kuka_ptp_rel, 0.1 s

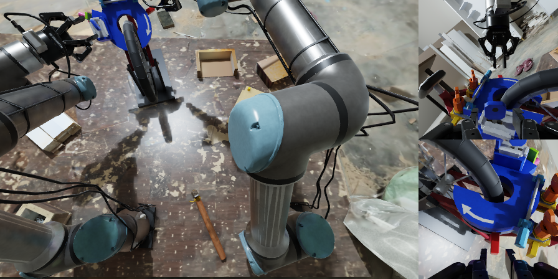R joints 106 -54 54 -125 -62 63, 751 181 383, 35 59 -73, 48 56 68, 28. L joints 105 -70 111 -209 -144 235, 616 386 381, 77 -63 -13, -52 -49 -70, 49. Camera 82 12 780, 36 -3 -93, -1 -100 2

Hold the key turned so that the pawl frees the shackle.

R: PTP_REL {A1 0.07, A2 0.16, A3 -0.13, A4 -0.07, A5 -0.04, A6 0.07}
R: GRIP(27.8)
L: PTP_REL {A1 -0.20, A2 0.09, A3 -0.08, A4 -0.06, A5 0.19, A6 -0.07}
L: GRIP(49.8)
